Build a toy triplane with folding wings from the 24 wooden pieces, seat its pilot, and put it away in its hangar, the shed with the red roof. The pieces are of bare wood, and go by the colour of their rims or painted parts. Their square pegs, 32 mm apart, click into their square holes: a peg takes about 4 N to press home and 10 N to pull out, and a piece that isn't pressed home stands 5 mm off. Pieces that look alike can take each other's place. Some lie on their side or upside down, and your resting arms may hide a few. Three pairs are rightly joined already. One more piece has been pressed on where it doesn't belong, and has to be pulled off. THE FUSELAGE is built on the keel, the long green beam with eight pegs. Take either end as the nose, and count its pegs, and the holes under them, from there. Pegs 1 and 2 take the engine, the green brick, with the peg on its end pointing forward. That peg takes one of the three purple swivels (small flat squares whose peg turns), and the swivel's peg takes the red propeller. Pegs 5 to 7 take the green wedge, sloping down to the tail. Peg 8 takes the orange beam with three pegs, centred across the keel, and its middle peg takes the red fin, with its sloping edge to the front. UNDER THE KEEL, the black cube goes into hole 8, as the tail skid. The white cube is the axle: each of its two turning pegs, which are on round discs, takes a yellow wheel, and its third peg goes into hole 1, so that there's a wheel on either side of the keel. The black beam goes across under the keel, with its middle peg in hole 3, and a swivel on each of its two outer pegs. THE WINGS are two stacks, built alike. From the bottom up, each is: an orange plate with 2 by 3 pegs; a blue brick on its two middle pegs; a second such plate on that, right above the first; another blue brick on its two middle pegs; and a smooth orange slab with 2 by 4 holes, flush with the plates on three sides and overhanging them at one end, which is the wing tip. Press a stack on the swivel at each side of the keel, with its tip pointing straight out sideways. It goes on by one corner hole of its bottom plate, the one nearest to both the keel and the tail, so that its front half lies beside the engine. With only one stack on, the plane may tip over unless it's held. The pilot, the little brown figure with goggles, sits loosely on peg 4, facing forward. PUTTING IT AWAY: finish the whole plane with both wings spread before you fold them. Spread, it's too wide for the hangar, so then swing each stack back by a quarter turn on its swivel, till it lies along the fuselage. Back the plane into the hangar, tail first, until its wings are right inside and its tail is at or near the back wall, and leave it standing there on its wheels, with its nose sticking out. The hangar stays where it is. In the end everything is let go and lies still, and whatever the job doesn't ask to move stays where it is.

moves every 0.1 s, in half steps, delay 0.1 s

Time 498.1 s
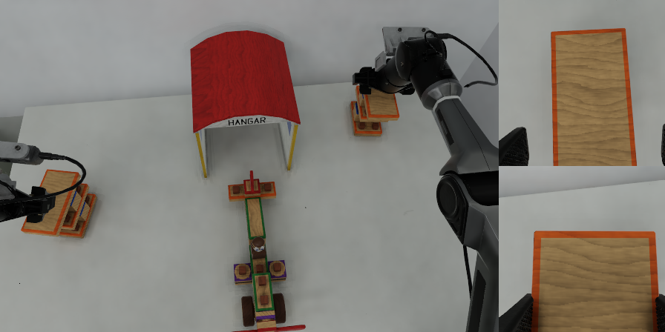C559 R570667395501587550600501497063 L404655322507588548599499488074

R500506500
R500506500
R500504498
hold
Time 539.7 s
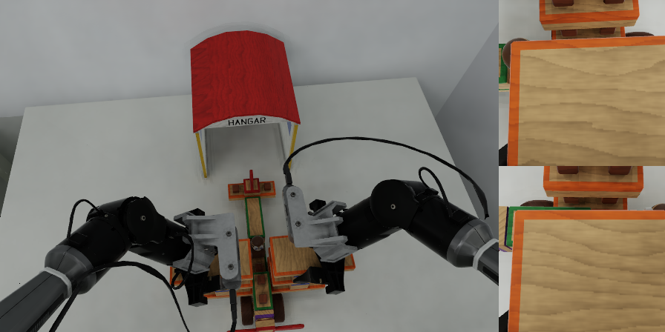C559 R517664297449586493492504600063 L487664295550587500508496400063

R511518491495500493490
R511518491495500493490
R513520489495498493490
R513520489495498493490
R513522489493498491490
R513522487493498491490
R515522488493498491490
R515524488493498491490 L500498500
R515526488493498491490
R517526488493498491490
R518528486493498489490
R518528484491498489490
R520528484491498489490
R520530484491496489490
R520532484491496489490
R522532484491496489490
R522532484491498487490
R522534482491498487490
R500500500500500500490 L500500500
hold
R502504498
R502504496
R500500498498500500490 L500502498
R500494500500502502490 L500504500
R498492500 L500504500
R498494500
R498494500
R498494500
R498494500
R498494500
R500494500
R500494500
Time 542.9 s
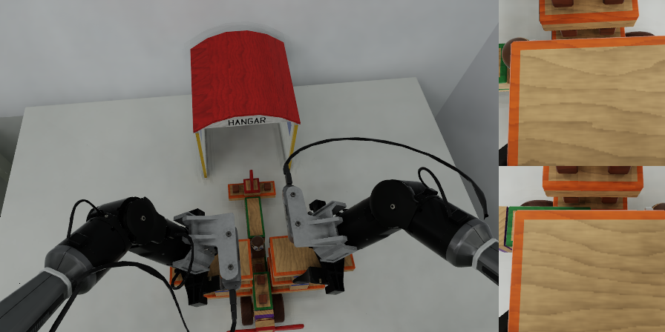C559 R517664297449586493493504600063 L487664295550587500508496400063

R498494500
R498494500
R498496500
R500496502
R500496502
R500496500
R498496500
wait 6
R500498502502502500514 L500502498500500500514
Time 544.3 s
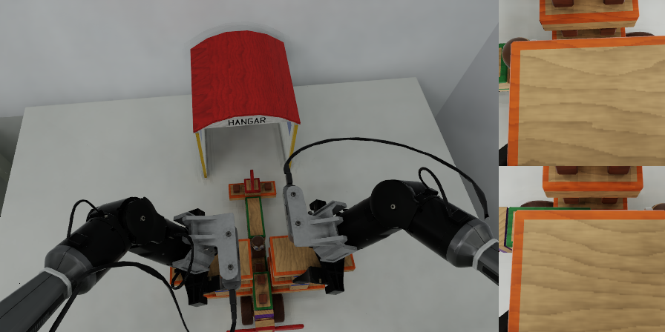C559 R517664297449586493493504600063 L487664295550587501508496400063

R500498502502502500512 L500502498500500500512
R500498500500500500510 L500500498500500500510
R504510496 L497504494
R506516497 L495504491
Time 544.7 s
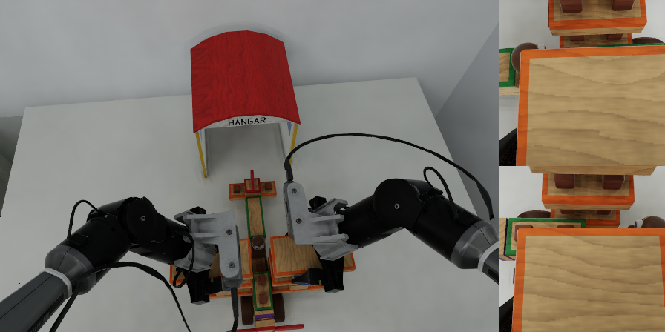C559 R516661298447585495494502600074 L488664296551586503509498400074

R504516496 L495504491
R504514496 L495502493
R504514496 L496502496
R520486498 L481480492496502504500
R534458498 L465458490496504504500
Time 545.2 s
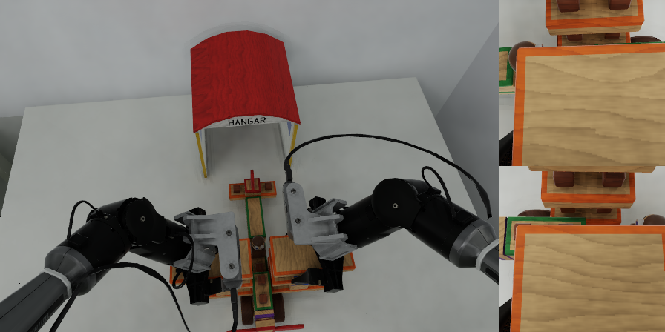C559 R517662298448585494494503600074 L487664295551586502508497400074

R542438498502496496500 L457440491497502506500
R540422502506496499500 L458434494503502508500
R528428499515494495500 L472448483510506515500
R519434494521492492500 L480464476516510522500
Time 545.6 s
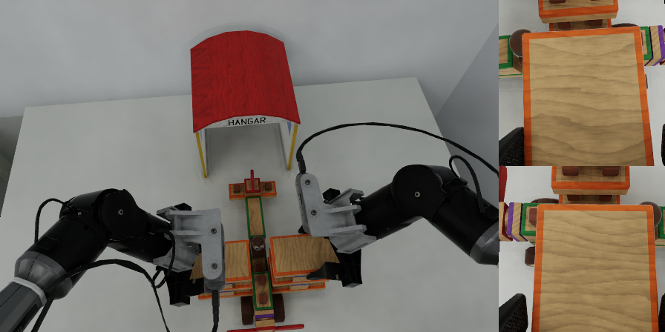C559 R522654298450586494492503600074 L481655293547588500505498400074

R507444489530490487500 L489480469521512526500
R498450484536488486500 L493488467527514529500
R496456479540486486500 L493496469531514529500
R496460481542486486500 L491502475535514528500
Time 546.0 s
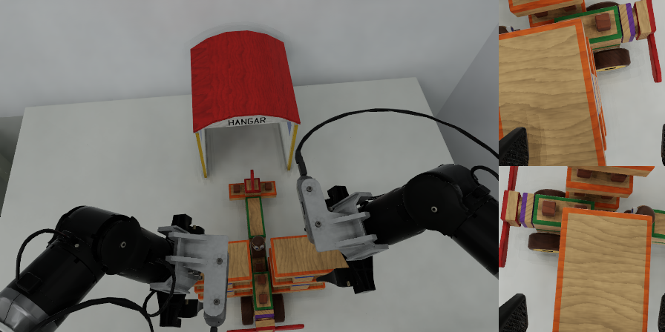C559 R523646294457590502484490598074 L479651286535594507494510401074

R500468484545486489500 L490508481540514524500
R502474484547486489500 L489510487542514522500
R508492483547486491500 L489514491544516519500
R514508481545484489500 L491516493544520517500
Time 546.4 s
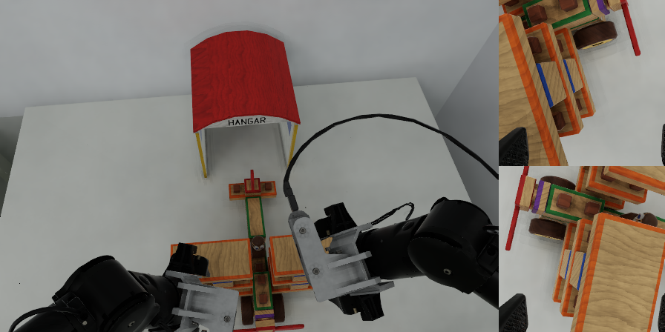C559 R524642288463592516472473592074 L477652279523595521480526405074

R518524486543482488500 L492520497545522513500
R519528492539482490500 L496520502541522510500
R514522501535486494500 L499516508533518508500
R509518507528488497500 L506506517524512503500
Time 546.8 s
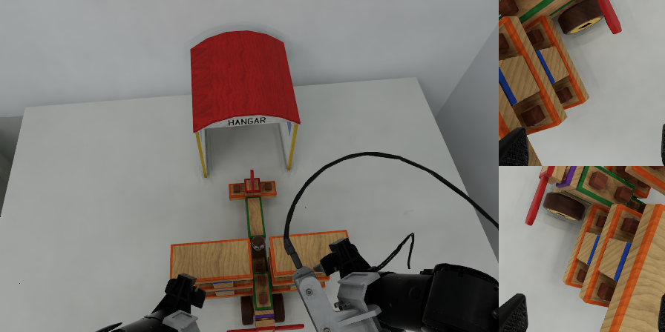C559 R528648281469591527459461583074 L474656274519592536466540415074

R505514511524488499500 L512498521516506500500
R501512512522488498500 L514496522512504499500
R499508514522490498500 L514496522512504499500
R498504516520490500500 L512496521512502499500
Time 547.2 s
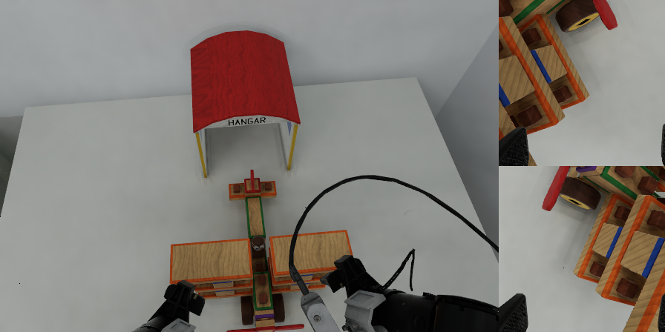C559 R531652279471590532453458578074 L473656274519590539464543417074

R498504518520492500500 L512496521510502499500
R496504518518490500500 L510498517508502501500
R496504518518490500500 L507500511
R494500517518492500500 L503502506
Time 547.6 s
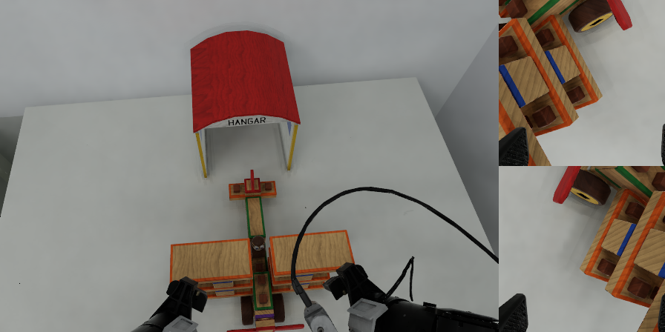C559 R532655278472590534450456575074 L475656276520588542463547420074

R492496519516494502500
R490492521516494504500
R488490521514494503500
R488490521514494503500
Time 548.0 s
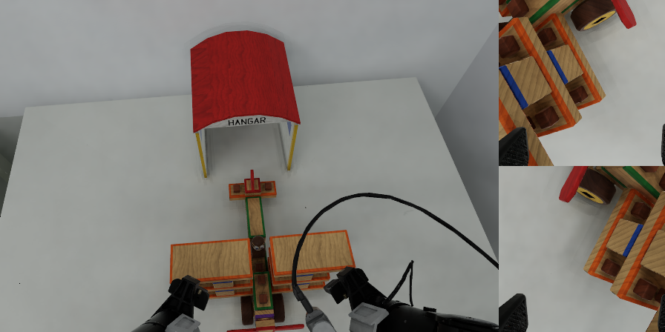C559 R533656278472589534449455574074 L475656276520588543463547420074

R488490521514496501500
R492492517512496501500
R495496514508498501500
R497498506
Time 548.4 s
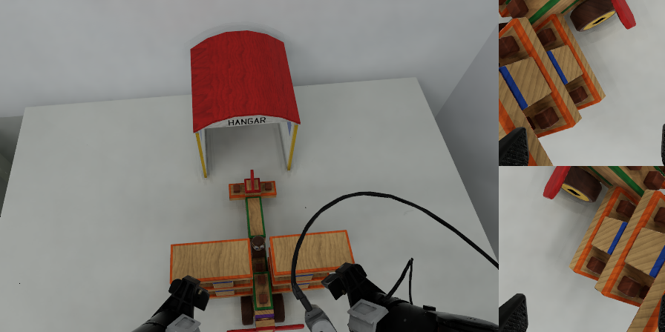C559 R532654280470587538449451571074 L475656276520588543463547420074

hold
hold
hold
hold
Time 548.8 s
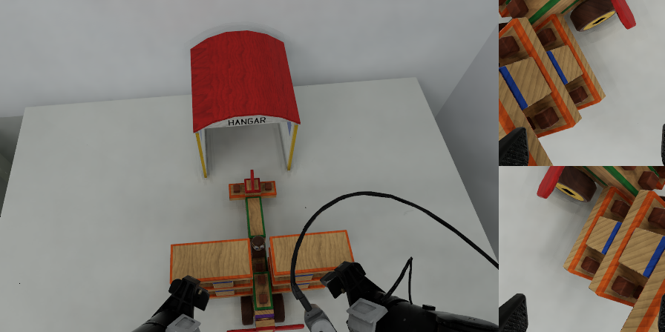C559 R531654281469587539449450570074 L475656276520588543463547420074

R499504510500500498460 L503496512502500498460
R498508520500502498460 L506492523504498496460
R495506528500500498460 L505492531504498496460
R495504528500500500460 L503494532504500496460
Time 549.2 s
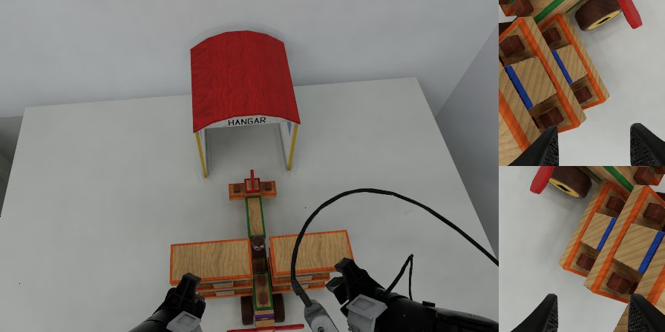C559 R532654283469586541449449569035 L475656278520588544464548420034

R495502526498498500472 L501496532502502498472
R493500525498500502490 L501498530502502498490
R499496532 L494496534
R500494540 L488496539
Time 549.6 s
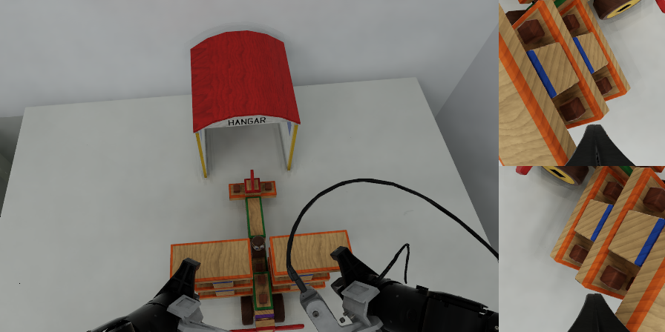C559 R532656287472587540448451570000 L475656283520587545464549421000

R502490542 L487496543
R500488542501498506500 L490496541
R496488540501498506500 L494494542
R492488541501498506500 L496494542
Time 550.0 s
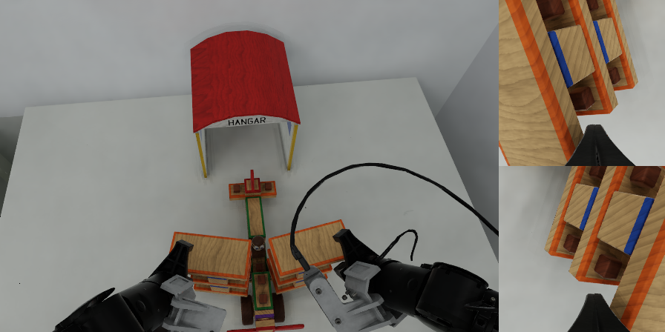C559 R534657294473588540447452570000 L472656290519587545463548421000

R505486553501500506500 L481494550503502494500
R519486566501500508500 L466494559503500494500
R513484550501500508500 L473492543503500494500
R498484540503498510500 L492488537505502492500
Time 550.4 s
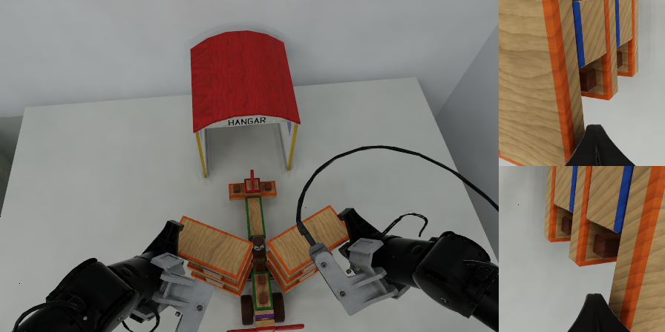C559 R538657302474588539447453571000 L467657297518588544463548420000

R484482537503500510500 L504488537505500492500
R479482542503502510500 L512488543505500492500
R475480544503502510500 L513486546505498492500
R471478543503502510500 L517486546505498492500
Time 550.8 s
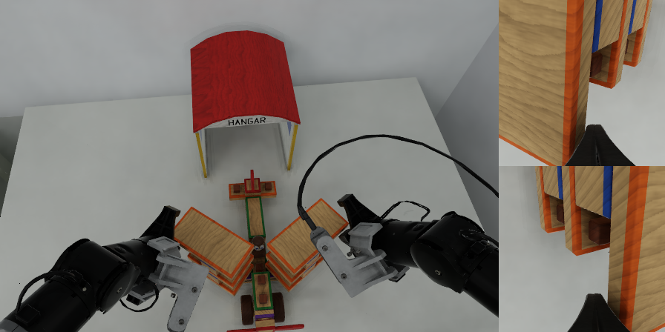C559 R538658308474588539445453570000 L466657303518588544462547421000

R469478543503502510500 L517484544505498490500
R468478541505502513500 L522482542505498490500
R466478539505502513500 L524482541505498490500
R462476538505502513500 L526480541505498490500
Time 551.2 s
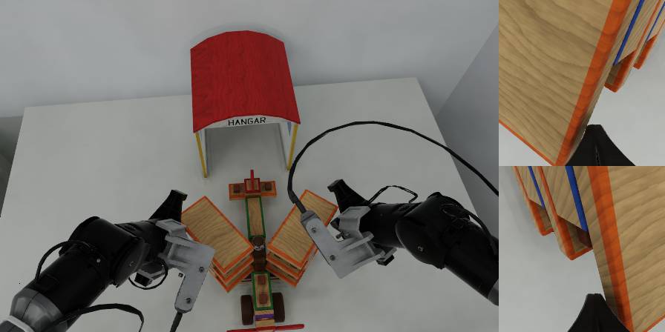C559 R535658314474589538445454570000 L468658310518588544462547421000

R460474536505502513500 L528480539505498490500
R460474534505502513500 L530478535505498490500
R461472528505502513500 L531478531507498491500
R466472521505504513500 L528478523507498491500
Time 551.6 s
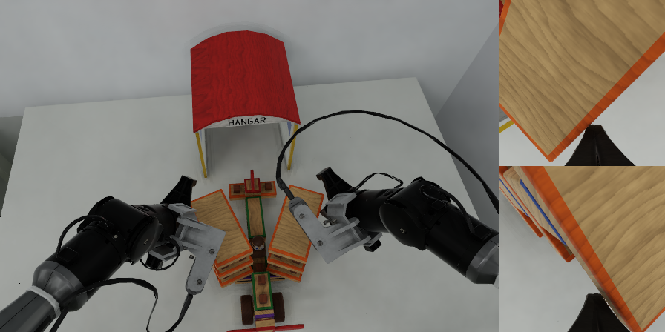C559 R531659319474588539445453569000 L471658316518588543462547420000

R466472517505504513500 L524476519507498491500
R470472515505502513500 L522474516507498491500
R470470513505502511500 L523474514507498491500
R470470513505502511500 L523474514507498491500
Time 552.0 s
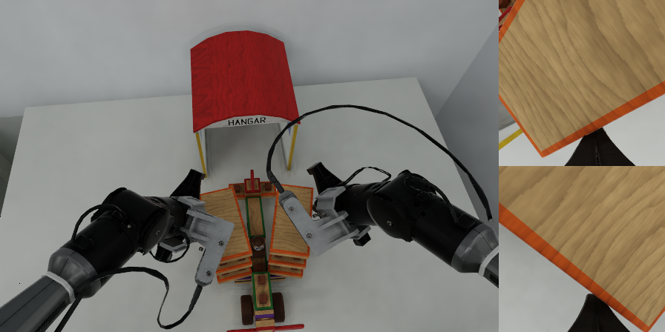C559 R528659322473588538446453570000 L474659318519588543462547420000

R473470511505502511500 L519474512507498491500
R477470508505502511500 L517474510507498491500
R479470504505502511500 L517472506507498491500
R482470502505502511500 L514472503507498493500
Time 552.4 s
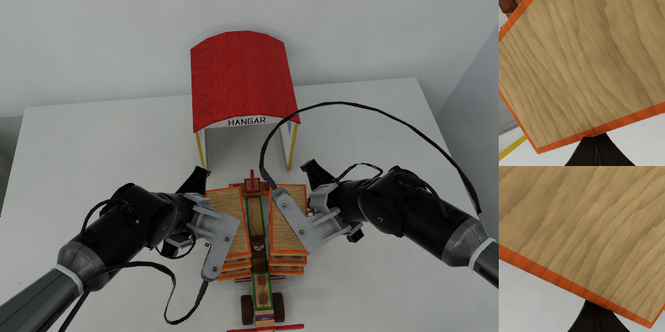C559 R525659323473588538446453570000 L476659320519588543462547420000

R486470503505502511500 L512472503507498493500
R488470503505502513500 L508472503507498493500
R488470503505502513500 L506474503505498490500
R488470503505502511500 L506474501505498490500
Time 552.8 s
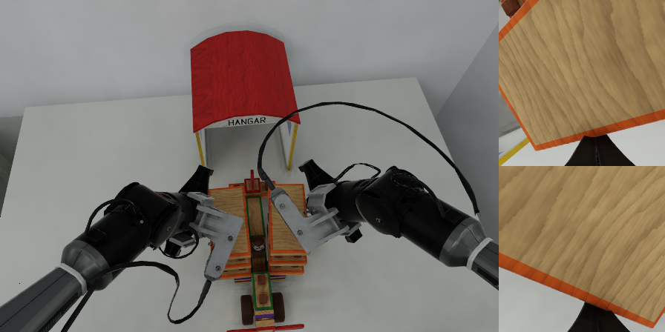C559 R525659323473588538446453570000 L477659320519588544462547421000

R488472503505502511500 L506474503505498490500
R492476501503502508500 L504476502505498492500
R496482500503502506500 L504478502505498494500
R498490500 L502484502
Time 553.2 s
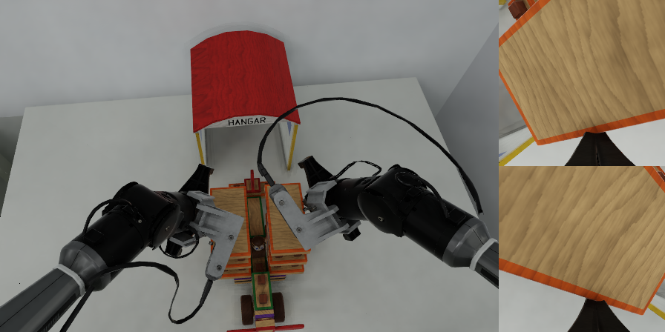C559 R524656323471587540448450569000 L478657320520587544463549421000

R498496500 L500492502
L500496500
hold
hold
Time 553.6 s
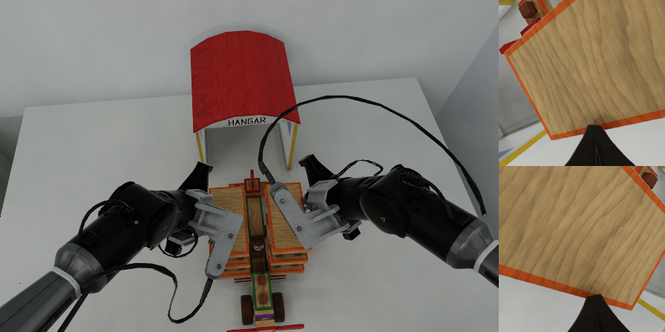C559 R523655323470586541449449569000 L478656320521587545464550421000

hold
hold
R504478498498502500500 L500472500500500500540
R508456499498506502500 L500442500500500500540
R515452494495516506500 L501424488502504502538
